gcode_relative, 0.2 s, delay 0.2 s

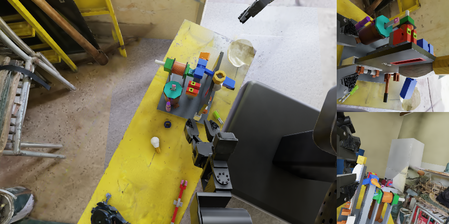R 287 -222 257, 32 95 -1, 28 -10 -96, 25. L 275 116 145, 42 -67 -61, -90 -40 -18, 33. Camera 314 268 913, 9 -18 -98, -90 -44 0

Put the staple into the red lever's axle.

T1 G91 G1 X0.0 Y0.0 Z0.0 A0.0 B0.0 C0.0 S26.2
T2 G91 G1 X-12.2 Y-8.4 Z-15.6 A-2.2 B-0.1 C4.3 S32.1
